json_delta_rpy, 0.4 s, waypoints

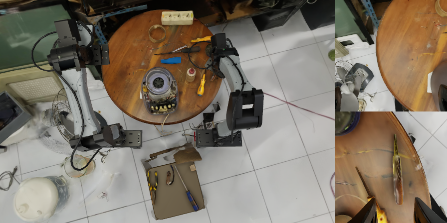R 306 -219 68, 16 -10 -98, -56 -83 -1, 38. L 283 274 300, 45 0 -89, 0 -100 0, 98. Camera -89 2 1104, 19 0 -98, -1 -100 0

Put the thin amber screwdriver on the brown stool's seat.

{"right": {"position": {"x": -3.6, "y": -0.9, "z": -3.5}, "rotation": {"roll": -0.7, "pitch": 1.1, "yaw": 0.0}, "grip": 0.38}, "left": {"position": {"x": 1.3, "y": -0.9, "z": 5.7}, "rotation": {"roll": -0.3, "pitch": -1.6, "yaw": 0.0}}}
